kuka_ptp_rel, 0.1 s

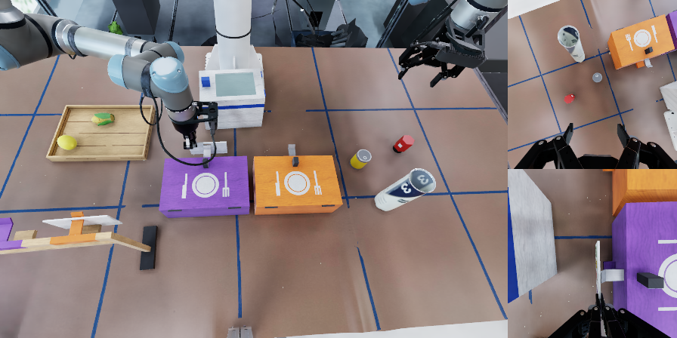R joints 31 -58 102 -92 111 -23, 416 -150 95, 0 0 -100, 100 0 0, 4. L joints -65 -84 -137 -73 -130 -14, 368 515 316, 0 0 -100, -36 -93 0, 87. Camera 850 -8 793, -43 7 -90, 7 100 5

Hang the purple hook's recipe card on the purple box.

R: PTP_REL {A1 0.03, A2 0.04, A3 -0.05, A4 -0.01, A5 0.02, A6 -0.03}
R: GRIP(0.0)
L: GRIP(87.6)
